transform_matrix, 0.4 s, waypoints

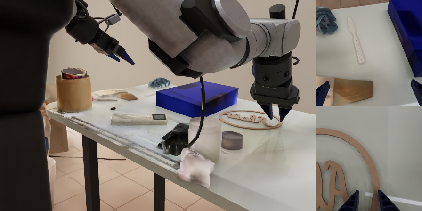R 593 -289 25, 60 13 -79, 18 -98 -2, 25. L 443 214 149, 81 -12 -57, -15 -99 0, 103. Camera -214 -641 283, 67 69 -27, 72 -69 1
right matrix: 0.783 0.183 0.595 0.593 0.133 -0.983 0.126 -0.289 0.608 -0.019 -0.794 0.025; gripper: 0.025
left matrix: 0.561 -0.153 0.814 0.443 -0.089 -0.988 -0.125 0.214 0.823 -0.003 -0.568 0.149; gripper: 0.103

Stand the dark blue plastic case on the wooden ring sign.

right matrix: 0.746 0.286 0.601 0.591 0.124 -0.947 0.296 -0.234 0.654 -0.146 -0.742 0.083; gripper: 0.061
